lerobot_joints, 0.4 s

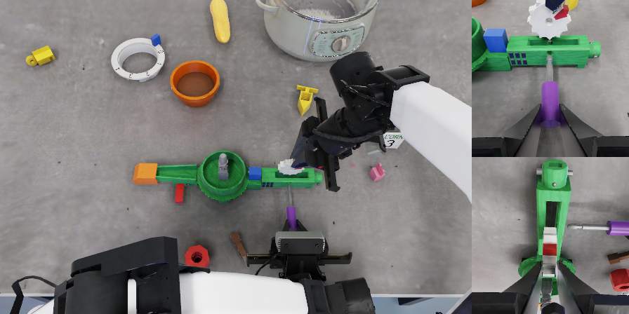R joints 19 102 78 -53 -27 109, 323 -106 91, -2 48 -88, -100 -4 0, 12. L joints -82 129 84 -30 -62 -74, 221 -105 34, 87 3 -49, 4 -100 0, 16. Camera 4 -1 706, 46 0 -89, 3 -100 2
{"right_j1.pos": 19.4, "right_j2.pos": 102.4, "right_j3.pos": 77.5, "right_j4.pos": -53.4, "right_j5.pos": -27.3, "right_j6.pos": 108.9, "right_grip.pos": 13, "left_j1.pos": -81.5, "left_j2.pos": 128.7, "left_j3.pos": 83.8, "left_j4.pos": -30.3, "left_j5.pos": -62.1, "left_j6.pos": -74.0, "left_grip.pos": 18}

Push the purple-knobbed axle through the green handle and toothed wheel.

{"right_j1.pos": 19.3, "right_j2.pos": 101.9, "right_j3.pos": 76.6, "right_j4.pos": -52.7, "right_j5.pos": -27.6, "right_j6.pos": 109.4, "right_grip.pos": 0, "left_j1.pos": -81.5, "left_j2.pos": 128.7, "left_j3.pos": 83.8, "left_j4.pos": -30.3, "left_j5.pos": -62.1, "left_j6.pos": -74.0, "left_grip.pos": 0}
